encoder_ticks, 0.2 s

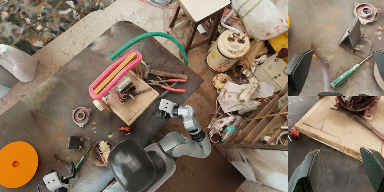R joints 22 -25 -52 -58 26 56 67, 164 -204 116, 68 48 -55, 55 -83 -4, 51. L joints -6 48 53 -42 2 86 -82, 223 288 141, 76 -28 -59, -32 -95 3, 82. Camera 66 -58 1008, 20 -15 -97, -64 -77 -1
2295,1768,1453,1385,2343,2683,2811,51,1982,2598,2654,1573,2068,3024,1117,82

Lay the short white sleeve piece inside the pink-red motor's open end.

2336,1778,1521,1372,2337,2619,2764,50,1982,2598,2654,1573,2068,3024,1117,82
